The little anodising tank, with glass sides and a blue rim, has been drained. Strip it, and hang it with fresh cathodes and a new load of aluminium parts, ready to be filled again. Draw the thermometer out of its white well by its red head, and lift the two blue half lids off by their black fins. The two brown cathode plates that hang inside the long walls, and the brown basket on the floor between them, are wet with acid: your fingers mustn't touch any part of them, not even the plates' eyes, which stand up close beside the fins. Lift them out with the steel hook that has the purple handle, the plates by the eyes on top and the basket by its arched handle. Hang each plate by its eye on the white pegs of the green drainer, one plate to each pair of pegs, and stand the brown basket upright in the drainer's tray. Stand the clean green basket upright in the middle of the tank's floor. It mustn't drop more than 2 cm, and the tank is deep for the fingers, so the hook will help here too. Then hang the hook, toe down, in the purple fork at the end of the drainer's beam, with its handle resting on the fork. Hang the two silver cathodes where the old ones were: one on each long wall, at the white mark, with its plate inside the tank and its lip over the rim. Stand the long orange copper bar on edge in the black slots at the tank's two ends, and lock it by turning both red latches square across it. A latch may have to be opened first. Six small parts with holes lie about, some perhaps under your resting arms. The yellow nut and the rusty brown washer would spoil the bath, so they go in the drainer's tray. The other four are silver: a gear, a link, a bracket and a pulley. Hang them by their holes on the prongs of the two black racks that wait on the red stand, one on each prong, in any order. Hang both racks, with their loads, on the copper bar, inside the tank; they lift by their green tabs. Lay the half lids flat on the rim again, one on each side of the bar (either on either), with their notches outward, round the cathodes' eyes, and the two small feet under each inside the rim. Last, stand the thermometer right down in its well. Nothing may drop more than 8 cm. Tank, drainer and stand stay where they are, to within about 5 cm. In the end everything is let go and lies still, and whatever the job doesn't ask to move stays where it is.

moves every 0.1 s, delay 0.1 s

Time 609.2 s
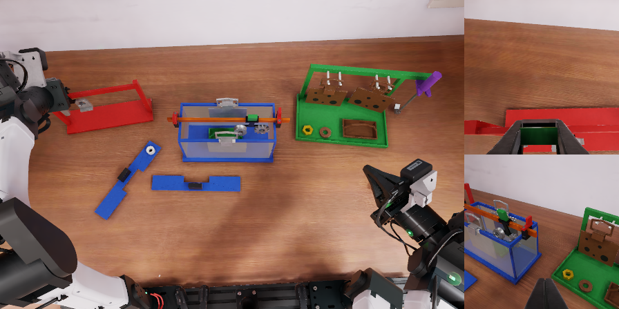C569 R565636301447521582584500554000 L397649355487567573598499518021

L499437486507502503490
L510449478504503502490
L516459474503504501490
L512471481503503501490
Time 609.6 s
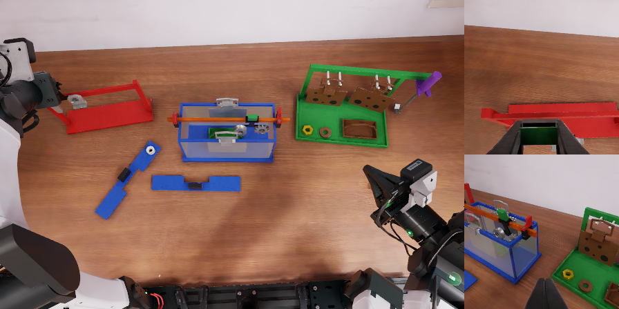C569 R565636301447521582584500554000 L400637348487566574598500517021

L521479487502503500490
L531488490499502499490
L532493492497501499490
L535488493499501500490
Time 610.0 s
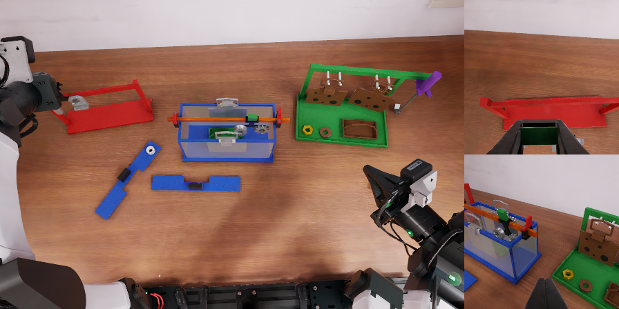C569 R565636301447521582584500554000 L409632345489566574599500514021

L533487493499500500490
L534488492
L540478494501500500490
L546470495502500500490
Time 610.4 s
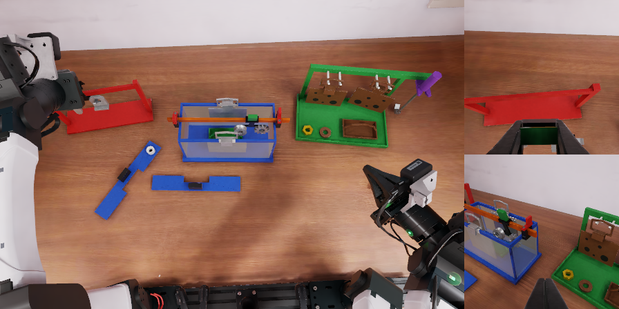C569 R565636301447521582584500554000 L422628343491568573599500512021

L546469495502500500490
L540467497504499501490
L532469497505498501490
L531473497504498501490
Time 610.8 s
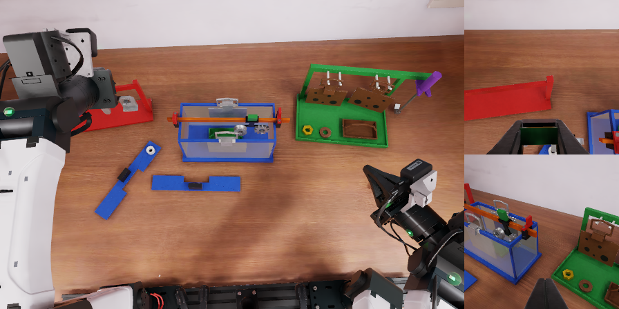C569 R565636301447521582584500554000 L440624342495569572600500506021

L533476498502498500490
L532477498502498500490
L532482501502498500490
L533490503500498500490
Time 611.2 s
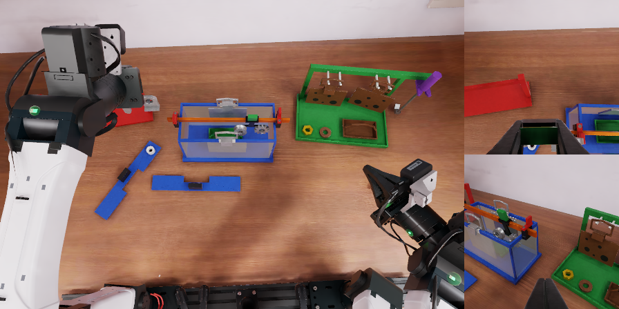C569 R565636301447521582584500554000 L454620340497569572600500504021

L534496505498498500490
L535499506498498500490
L536500505499498500490
L535498503500498500490
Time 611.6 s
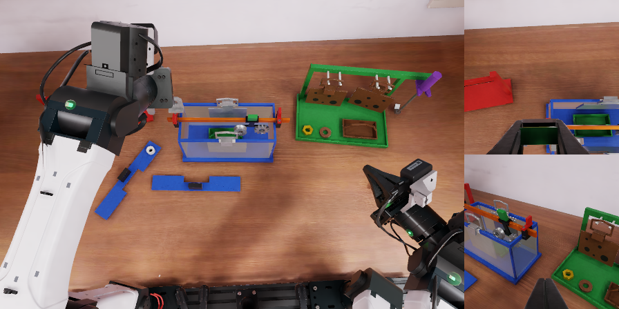C569 R565636301447521582584500554000 L468621339499572570600500501021

L535499503501498500490
L532501504501498500490
L528503505
L518507504
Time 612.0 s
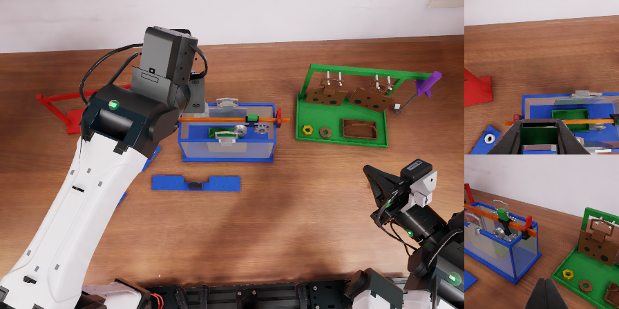C569 R565636301447521582584500554000 L480623338501572569600500499022

L509508502501497500490
L503511501
L500515498
L499510499
